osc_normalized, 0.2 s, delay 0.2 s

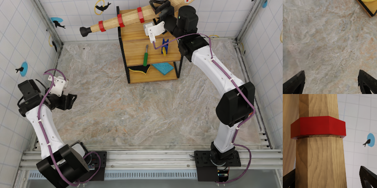R 502 -23 431, 79 62 1, -12 14 98, 76. L 249 365 196, 66 -23 -71, -33 -94 -1, 69. Camera -179 5 951, 49 3 -87, 0 -100 -4

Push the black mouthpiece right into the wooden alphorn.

[-0.004, -0.002, 0.005, 0.000, 0.000, 0.000, -0.58, 0.000, 0.000, 0.000, 0.000, 0.000, 0.000, -0.45]
